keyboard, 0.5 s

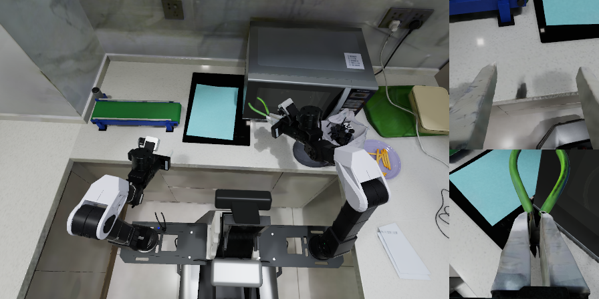R 183 742 522, -58 39 72, 78 -1 63, 13. L -219 824 419, 20 51 84, 97 0 -23, 65. Camera 970, 2 89 46, 100 -2 0

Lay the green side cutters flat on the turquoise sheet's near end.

R> a58 f44 w2 x13
